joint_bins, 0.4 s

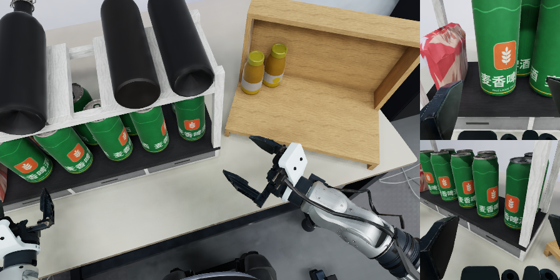R joints -11 -73 11 -38 75 12 2, 292 -88 205, 72 69 -8, 69 -72 -2, 85. L joints 4 24 42 -25 -25 35 -20, 300 338 140, 99 16 -4, 16 -99 0, 78. Camera 64 9 681, 49 -8 -87, -16 -99 0

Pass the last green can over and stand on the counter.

128 128 128 128 128 128 129 255 127 128 128 128 128 128 129 234
